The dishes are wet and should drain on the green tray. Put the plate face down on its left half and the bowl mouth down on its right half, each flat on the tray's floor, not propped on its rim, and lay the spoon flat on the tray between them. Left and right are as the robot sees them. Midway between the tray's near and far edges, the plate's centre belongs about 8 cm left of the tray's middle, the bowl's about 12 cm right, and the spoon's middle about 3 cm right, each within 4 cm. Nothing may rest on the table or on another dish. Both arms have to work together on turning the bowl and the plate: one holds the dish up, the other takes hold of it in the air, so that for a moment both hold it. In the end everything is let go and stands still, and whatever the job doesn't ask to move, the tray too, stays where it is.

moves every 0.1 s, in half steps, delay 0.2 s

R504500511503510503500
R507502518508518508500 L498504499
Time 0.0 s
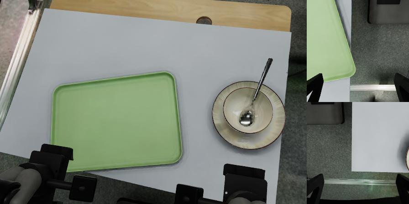C572 R517640236500600500517499599089e562553173 L427642246498600497485497401089e364554204

R515506526510530513495 L498504499
R519510526510538517495
R526512531512542518494e504504495
R527516529510542517500e503502499
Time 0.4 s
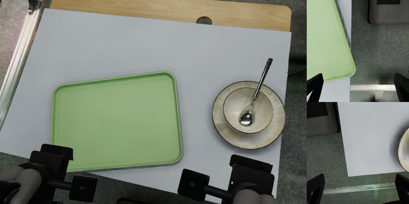C572 R518639242493599508532494595086e562555173 L427642246498600497485497401089e364554204

R525508537513542516495
R520500544514540517500
R523510534512540518494
R525514533512542518500
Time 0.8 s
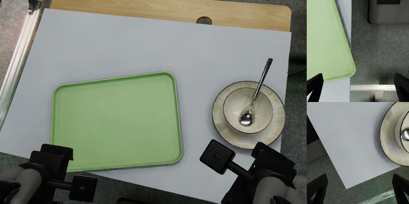C572 R522639249486597520557492582080e563556172 L427642246498600497485497401089e364554204

R524512534512542518495
R525510537512542518500
R525508537513542516494
R525508539513542516500
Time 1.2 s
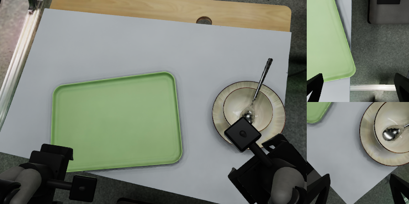C572 R526640257481592533579495561073e564560172 L427642246498600497485497401089e364554204

R523508538512542518495
R522508540514542519500
R521508537514542517495
R521508537512542518500e496514509
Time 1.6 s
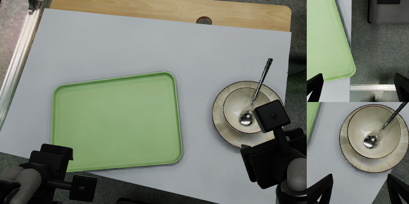C572 R532640267482585550595502531066e564563172 L427642246498600497485497401089e364554204

R521508537512542518494e493500517
R524504541514542517500
R521494542514536513500
R524482545514532508500
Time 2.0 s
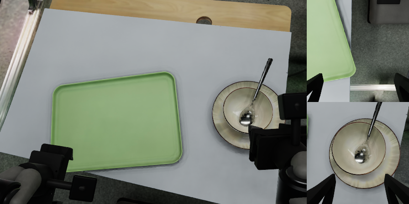C572 R536643274488578561599514501059e563565175 L427642246498600497485497401089e364554204

R515472546515522506500
R507480529511514505500
R505500509503508503500
R506508496
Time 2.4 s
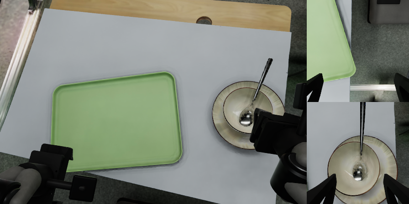C572 R539641281495572570596522484058e559558181 L427642246498600497485497401089e364554204

R505504498
R503504497
R503506497
R503506497
R503504497
R503502497
R502502496
hold
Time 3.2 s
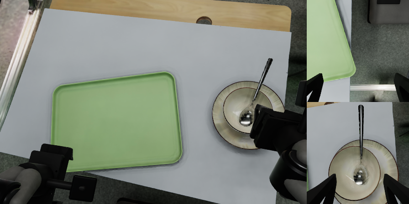C572 R540641282496571570596523482058e559558182 L427642246498600497485497401089e364554204

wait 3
R499518522516504498495
R502536542531506494495
R498554545534506491492
R494554545535504493492
R492544549535504493492e468568543
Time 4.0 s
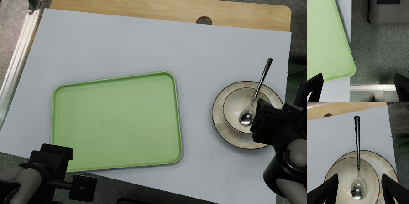C572 R542645287501561579595523480052e558564184 L427642246498600497485497401089e364554204

R492536544532504492492e465560541
R485522535524500495492
R485510535513498499492
R494512528505496498492
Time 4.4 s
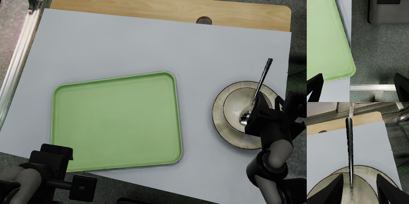C572 R543654295509542590595523480039e553577191 L427642246498600497485497401089e364554204

R497506527503496497495
R492504523e482502521
R490506518e482500521
R496502515
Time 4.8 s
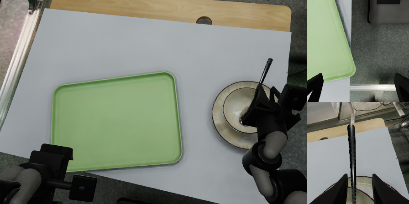C572 R543656300510538592595524480030e550582194 L427642246498600497485497401089e364554204

R496498515
R496502514
R498502514
R498502514
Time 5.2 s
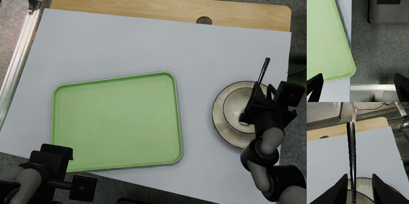C572 R542657303509538592596522482030e547583197 L427642246498600497485497401089e364554204

R497504507502498501495
R497502501500498500495e492496508
R497502501500500500492e494494508
R495500502500498500492
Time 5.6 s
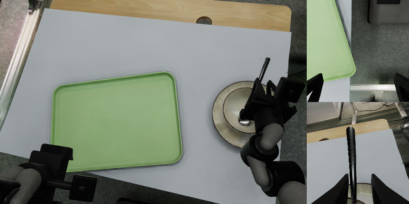C572 R543657305509537592596523482026e546583198 L427642246498600497485497401089e364554204

R494498504502498501492
R496500500502498501492
R498500499500500500493
R499498502501500498495
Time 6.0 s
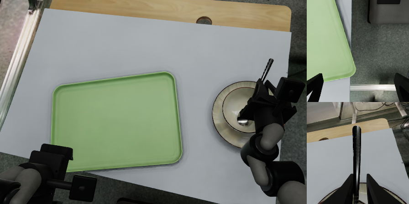C572 R542658305509538592596523482014e545583199 L427642246498600497485497401089e364554204

R499496502501500498495
R500500500500500500495
R503502499500500500495
R503502499500500500495
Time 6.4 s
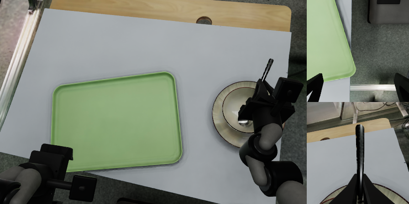C572 R541658305508537592596523482007e545583199 L427642246498600497485497401089e364554204

R504500500501500498495
R503500499500500500506
hold
hold
hold
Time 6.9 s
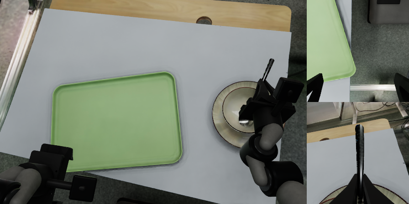C572 R542658305508537593596523482006e545583199 L427642246498600497485497401089e364554204

R501456509489492504500
R504414517479486508500
R485404520481486509500
R463428515485486509500
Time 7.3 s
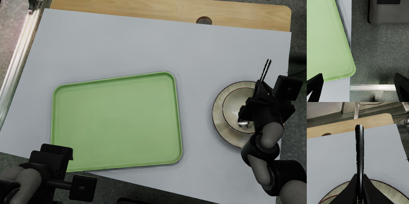C572 R540656304503544590596524485007e547579199 L427642246498600497485497401089e364554204

R433482495483486510500
R419512485485488509500
R419518485486490507500
R447508492491494505500
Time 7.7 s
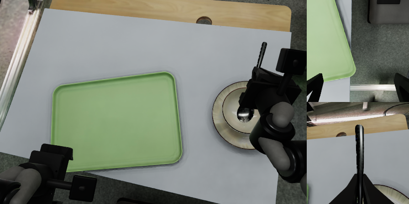C572 R536644307494552585596527490007e549567198 L427642246498600497485497401089e364554204

R446504494491492507500e484486517
R436508492488492508500e481484520
R420506494488490508500
R448500499494494504500
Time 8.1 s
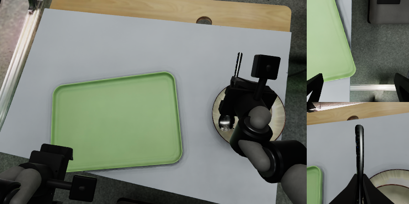C572 R522649303486561578595530493007e547567200 L427642246498600497485497401089e364554204

R451504497492494503500
R437512490489492506500
R420512488485490509500
R447506492491494507500e476488520
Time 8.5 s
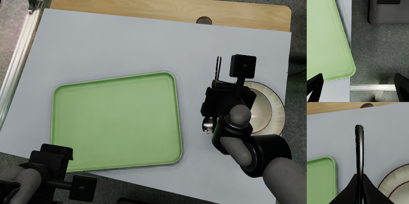C572 R511651302480565574594533496007e544567203 L427642246498600497485497401089e364554204

R449506493491494505500e473486521
R440504498491492505500
R425504496489490506500
R446504494491494505500
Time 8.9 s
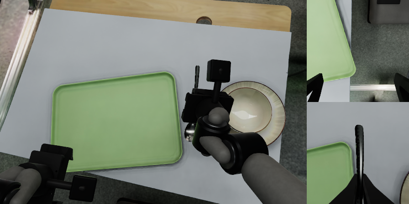C572 R500654299474570567593536499007e539566207 L427642246498600497485497401089e364554204

R452506495491494505500
R445510492489494506500
R432514491486492507500e464502524
R443508491491494507500e471498518
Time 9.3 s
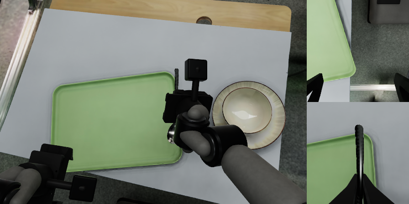C572 R488655298468573560592539502007e535567210 L427642246498600497485497401089e364554204

R447506491491492505500
R440508492489492506500
R427512493486492507500
R413516491485490509500
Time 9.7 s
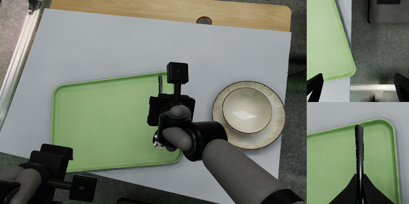C572 R478658296463577552591542504007e530568214 L427642246498600497485497401089e364554204

R419526487483490508500
R434526491486492507500
R440532498491492507500
R446538503493494506500
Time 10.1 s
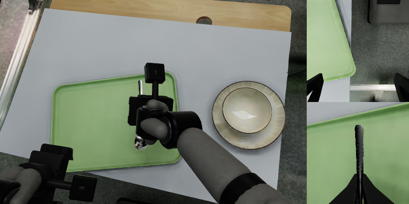C572 R465662294458580543589545505007e522572217 L427642246498600497485497401089e364554204

R456538501494494504500
R460530498497494503500
R469520502497496501500
R476518501
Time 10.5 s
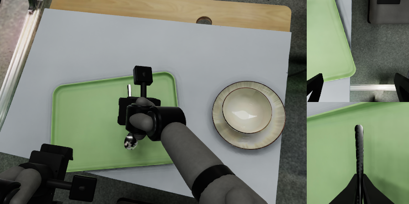C572 R455670295453580536587549505007e512578220 L427642246498600497485497401089e364554204

R485516500
R490518498
R493514501499498502500
R493510501
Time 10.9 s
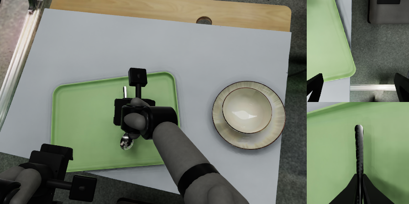C572 R452674295452581535587549506007e506580221 L427642246498600497485497401089e364554204

R491508501
R490508498
R492506499
R496502500e488496502
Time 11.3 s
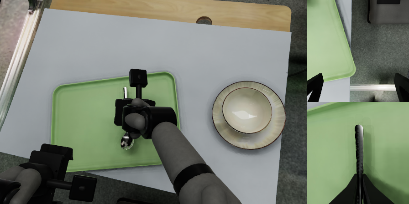C572 R451676295452580535587550506007e503582221 L427642246498600497485497401089e364554204

R497496501500498500517
R496490500499500502517
R497492501499500502512
R496496498
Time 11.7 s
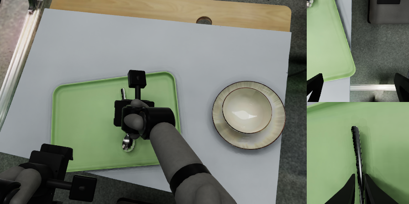C572 R450677295451580534586550507016e502581221 L427642246498600497485497401089e364554204

hold
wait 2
R508472492
R514446487
R542430488503492493500
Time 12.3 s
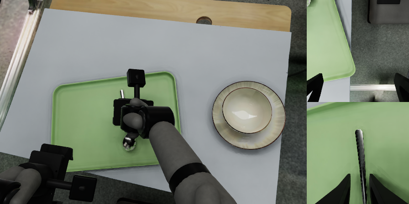C572 R450675295450580533586551507023e503580221 L427642246498600497485497401089e364554204

R565428491504486485500
R578440490504476480500
R575450488505468478500
R574460486508464475500
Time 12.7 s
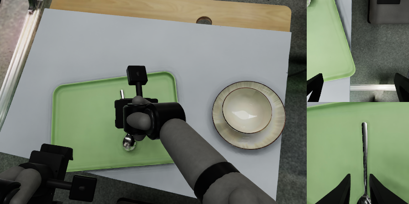C572 R457663291452582530588546515023e514570220 L427642246498600497485497401089e364554204

R571460487508462475500
R572464485507462475500
R575466487507464475500
R574474484507464475500
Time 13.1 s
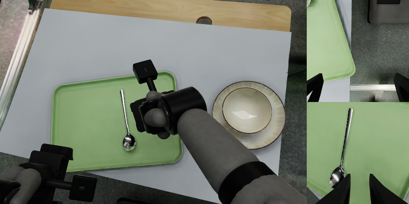C572 R472655287460589522587530539023e519558218 L427642246498600497485497401089e364554204

R575480482507464475500e524464480
R576486480506462476500e527470479
R579492479505464478500
R583496479506464476505
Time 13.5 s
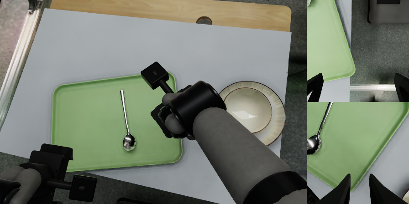C572 R487651283471594516578513562023e523549215 L427642246498600497485497401089e364554204

R578498481508464475505
R576500480508462477505
R574500480506462476500
R578498481506464476500
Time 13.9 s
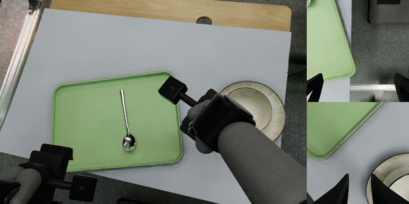C572 R504651279484598514560499580027e526543210 L427642246498600497485497401089e364554204

R573498481506462476500
R566498483504466480500
R555498482503470482500e527494477
R537498490503478488500e528500480
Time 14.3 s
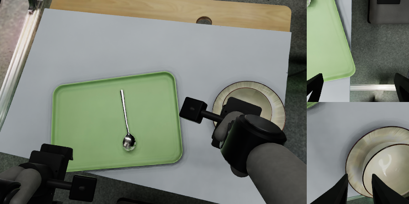C572 R520651274497599515537487592029e529539206 L427642246498600497485497401089e364554204

R525502491503486493500
R512504492502492496500
R500502496
R495500502
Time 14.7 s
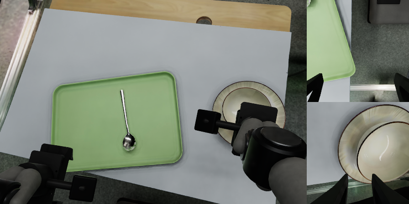C572 R528651272503599517524483596029e532538203 L427642246498600497485497401089e364554204

R495500502
R497500501
R496502500
hold
hold
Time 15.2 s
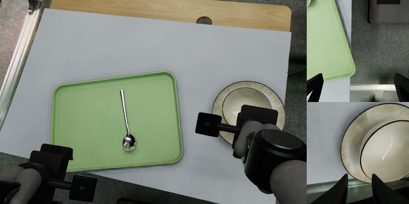C572 R528651272503599516523483596029e533538203 L427642246498600497485497401089e364554204

hold
hold
R499522506497500501500
R500542511495500502500
R504548511493500501500
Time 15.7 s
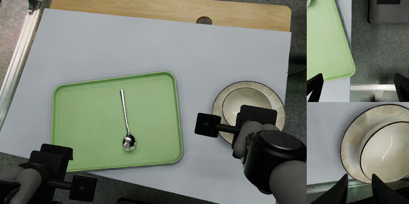C572 R528651272503599517522483596029e533538203 L427642246498600497485497401089e364554204

R495536507
R497526507
R499522506e508526506
R501520507e509524504
